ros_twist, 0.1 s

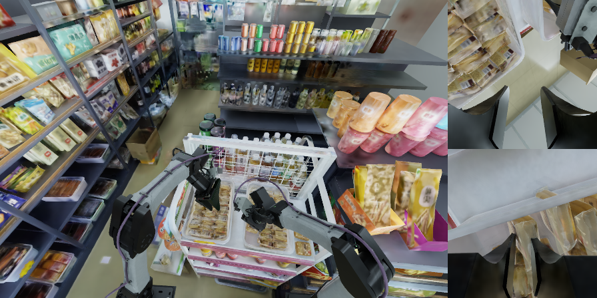R 274 -99 62, 21 38 -90, 91 -41 4, 17. L 284 76 197, -17 -60 -78, -25 -74 62, 39. Camera -41 31 869, 70 2 -72, 4 -100 1

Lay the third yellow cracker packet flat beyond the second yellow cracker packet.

right_twist: {linear: {x: -0.012, y: 0.001, z: 0.101}, angular: {x: 0.19, y: -0.25, z: 0.01}}
right_gripper: {position: 0.011}
left_twist: {linear: {x: 0.000, y: 0.000, z: 0.000}, angular: {x: 0.00, y: 0.00, z: 0.00}}
left_gripper: {position: 0.040}
